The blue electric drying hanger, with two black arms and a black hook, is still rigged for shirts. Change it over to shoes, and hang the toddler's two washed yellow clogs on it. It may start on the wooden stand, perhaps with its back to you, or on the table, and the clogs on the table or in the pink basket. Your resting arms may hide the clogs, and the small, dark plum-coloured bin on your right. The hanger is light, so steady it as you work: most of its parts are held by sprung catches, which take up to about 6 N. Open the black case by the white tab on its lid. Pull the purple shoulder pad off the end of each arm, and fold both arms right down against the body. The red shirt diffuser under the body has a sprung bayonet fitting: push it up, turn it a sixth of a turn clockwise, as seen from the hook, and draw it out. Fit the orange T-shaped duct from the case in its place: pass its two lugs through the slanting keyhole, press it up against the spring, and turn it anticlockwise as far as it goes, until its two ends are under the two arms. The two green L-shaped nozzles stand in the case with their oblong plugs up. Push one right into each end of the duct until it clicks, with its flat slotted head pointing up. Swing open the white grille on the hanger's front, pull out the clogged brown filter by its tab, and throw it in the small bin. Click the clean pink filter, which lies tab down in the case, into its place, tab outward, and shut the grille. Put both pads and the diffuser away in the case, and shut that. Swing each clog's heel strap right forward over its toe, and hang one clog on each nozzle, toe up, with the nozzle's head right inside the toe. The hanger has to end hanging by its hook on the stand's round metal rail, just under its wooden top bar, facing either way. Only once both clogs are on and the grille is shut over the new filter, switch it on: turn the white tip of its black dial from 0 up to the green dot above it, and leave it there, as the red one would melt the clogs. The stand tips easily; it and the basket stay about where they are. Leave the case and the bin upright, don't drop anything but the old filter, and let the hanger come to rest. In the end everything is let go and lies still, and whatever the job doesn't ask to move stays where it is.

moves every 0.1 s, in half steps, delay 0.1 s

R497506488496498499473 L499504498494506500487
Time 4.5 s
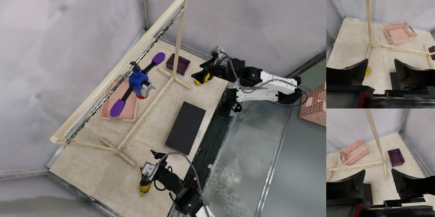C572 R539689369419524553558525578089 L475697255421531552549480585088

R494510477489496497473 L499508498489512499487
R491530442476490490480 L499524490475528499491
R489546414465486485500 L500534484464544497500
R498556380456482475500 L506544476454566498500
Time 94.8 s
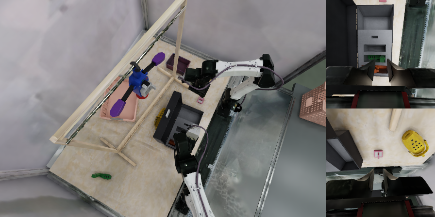C572 R553726349498600503548498588030 L527728284526570567592502462039

L504538493
L504536491
L505534488494500500500
L505532488494500500500
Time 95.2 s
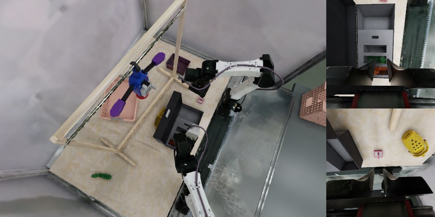C572 R553726349498600503548498588030 L527730284526569567592503462039

L505528488494500500500
L505526488494500500500
L506520490494500500500
L506516490495502497500
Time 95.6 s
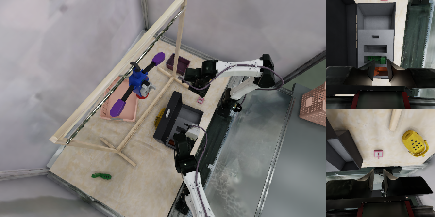C572 R553726349498600503548498588030 L527730284525569568592503462039

L508516490495502497500
L508516490495502497500
L508516490493502498500
L507516488493502498500
L507516488493502498500
L507516488493502498500
L508516490495502497500
L508516490495502497500
L508516490495502497500
L508516490495502497500
L508516490495502497500
L506516490495502497500
L506512492
L505506496
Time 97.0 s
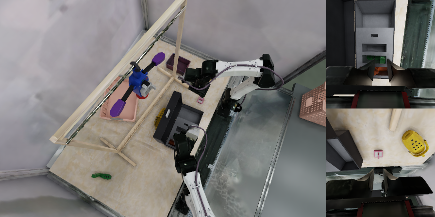C572 R553726349498600503548498588030 L527732283525570567592503462039

L503504497
L503502497
L503504497
L503504497
L503504497
L503504497
L503504497
L504502499
L504502499
hold
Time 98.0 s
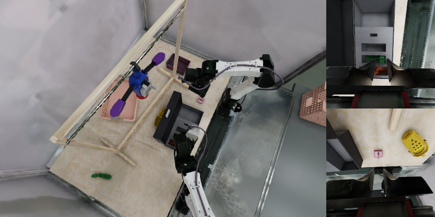C572 R553726349498600503548498588030 L527732283526570566592502462039

L502502499498500501461
L502502499498500501461
L502502499498500501474
L499502498498500501484
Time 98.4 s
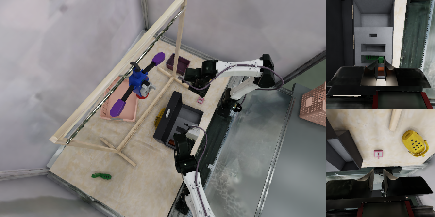C572 R553726349498600503548498588030 L527732283526570566592502461017

L500502500498500501483
L500502500498500501483
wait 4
L500490500
L498478501500498500490
L498456501
L498434501
L494406500503498503490
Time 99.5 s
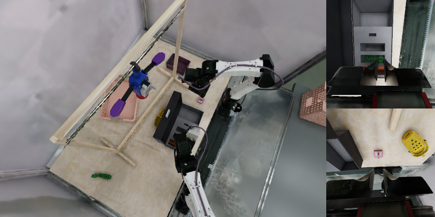C572 R553726349498600503548498588030 L528730283527571565592501461017

L491392496504498505490
L486392479498498509490
L481398462493498512490
L468412428484496519490
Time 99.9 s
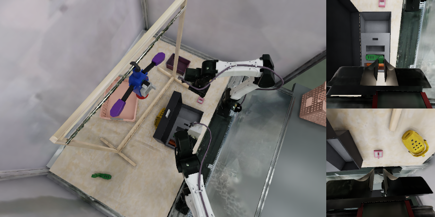C572 R553726349498600503548498588030 L527717283527571565592502460017

L458424398477494523490
L427442371486476525490
L403456358495460526490
L374472404516436521490
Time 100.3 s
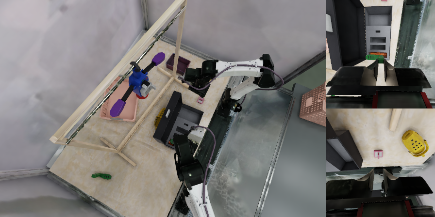C572 R553726349498600503548498588030 L521706272517577562593507465017

L357484460531422516490
L338510515533412506490
L320514553535406501490
L305502568536400496490
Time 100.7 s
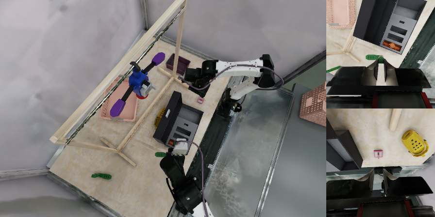C572 R553726349498600503548498588030 L499707264485571569599513508017

L293492571536394496490
L296502564529392494490
L300512557523390494490
L319518549518400499490
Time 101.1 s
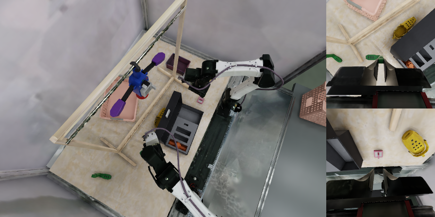C572 R553726349498600503548498588030 L477716272465572560588504547017

L335522541515406502490
L379528520512428507490
L413532507509446510490
L439518498512464513490
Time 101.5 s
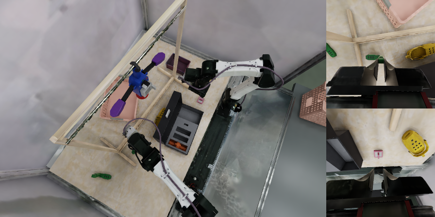C572 R553726349498600503548498588030 L459730278451576541565501576017

L453512496512474515490
L465508493509482512490
L467502494508484512490
L467496494507486511490
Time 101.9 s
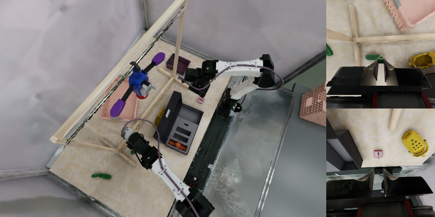C572 R553726349498600503548498588030 L457733279447574541560500580017

L473498491505488509490
L475500490504488507490
L478502489504488507490
L480504487504488505490
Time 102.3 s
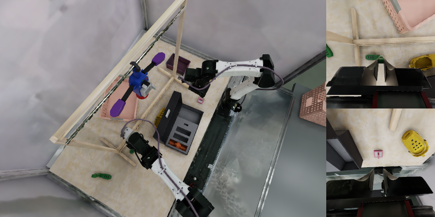C572 R553726349498600503548498588030 L456733279445573541560500580017

L480504487502490506490
L484504486501490504490
L484504486501490504490
L484504486501490502490
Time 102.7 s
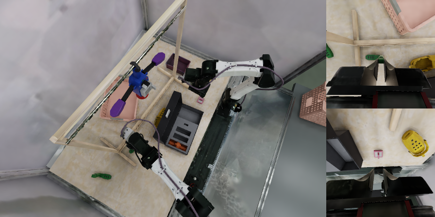C572 R553726349498600503548498588030 L455733280444572541559500580017

L484504486501490502490
L486504485501490502490
L486504485501490502490
L486504485501490502523
L486504485501490502523
L486504485501490502522
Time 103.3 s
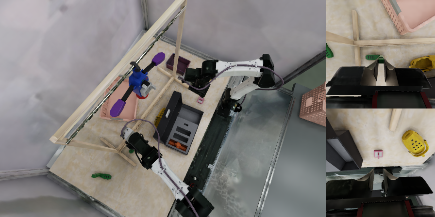C572 R553726349498600503548498588030 L455734280444572541559500581027

L484498488501490504500
L486492494502492506500
L489490499502496506500
L494492500
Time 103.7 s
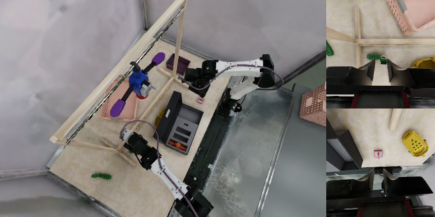C572 R553726349498600503548498588030 L454735278442572539556501583039

L495488504
L495484505503502503500
L495484505
L495484505
L495484505
L495484505
L495484505
L497484505
L497484505
L497484505
L495484505
L495484505
L495486505
L495484505
L497486505
L501468504
L505450503
L519424487501508504516
L536406472496514501516
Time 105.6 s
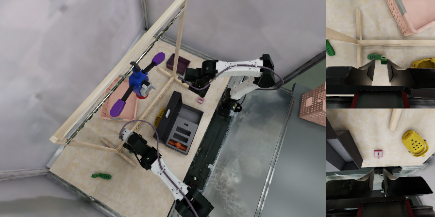C572 R553726349498600503548498588030 L454731278442571539556501583044

L578418435482538496512
L612440407471558491500
L645466392469582492500
L667484390471598493500
